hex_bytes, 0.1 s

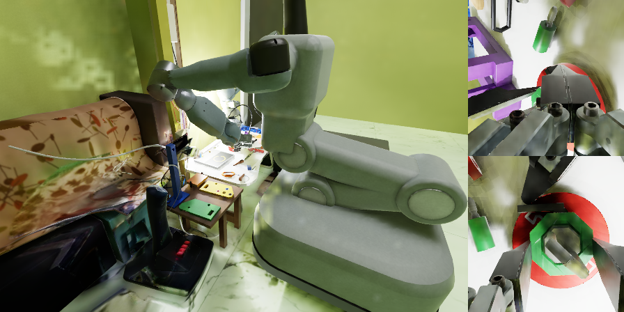R -2 531 1169, 14 97 -22, -85 0 -53, 42. L 34 538 1146, 18 58 79, -13 81 -57, 0. Camera 567, 0 46 89, 100 1 0

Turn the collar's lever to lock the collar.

800800800800800800FFF81080C7E6800800800FFF
